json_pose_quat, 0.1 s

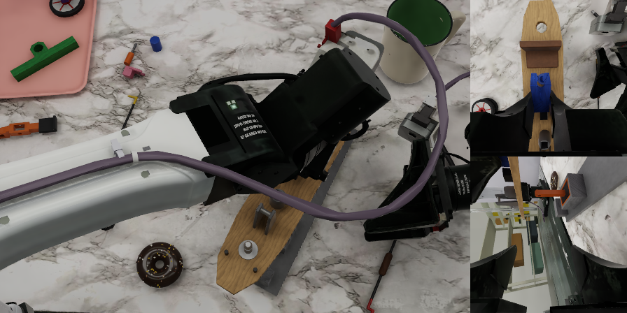R 173 -143 109, -7 98 -21, 14 -20 -97, 87. L 263 -59 168, 60 -33 -73, -49 -87 -1, 20. Camera 1 -1 697, 41 6 -91, 4 -100 -5
{"right": {"position": [0.173, -0.143, 0.109], "rotation": [0.630, -0.773, -0.077, -0.015], "gripper": 0.087}, "left": {"position": [0.263, -0.059, 0.168], "rotation": [0.089, 0.899, -0.237, 0.357], "gripper": 0.020}}

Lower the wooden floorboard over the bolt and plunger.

{"right": {"rotation": [0.630, -0.773, -0.076, -0.014]}, "left": {"position": [0.264, -0.059, 0.153], "rotation": [0.087, 0.900, -0.210, 0.373], "gripper": 0.005}}
